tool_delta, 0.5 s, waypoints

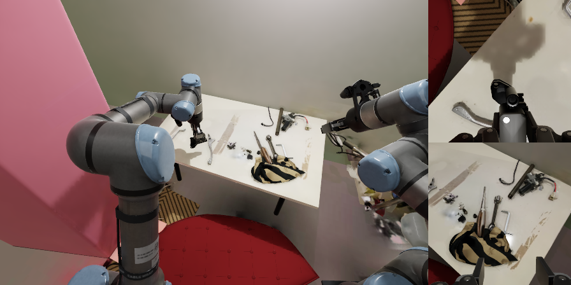R 385 541 551, -15 82 55, 96 0 27, 58. L -99 793 761, 0 100 0, -36 0 93, 31. Camera 911, -1 74 67, 100 2 0

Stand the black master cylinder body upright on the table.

R558401649523512470499 L401554482500500593470
